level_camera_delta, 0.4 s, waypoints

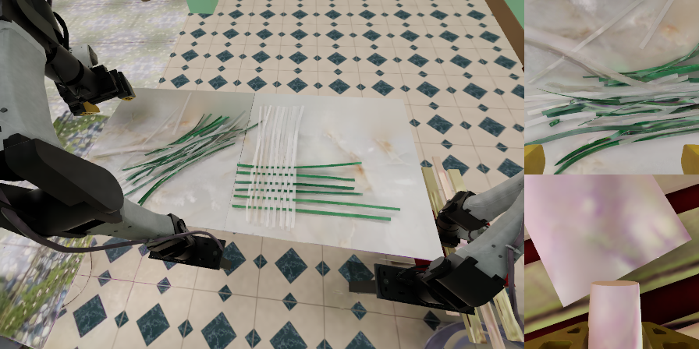R 621 841 161, 44 88 -19, -39 0 -92, 23. L -395 334 398, -19 90 40, 90 0 43, 70. Camera 619, -6 88 48, 100 7 0

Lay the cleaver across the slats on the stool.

R501500501500501501529 L499500500500499501499
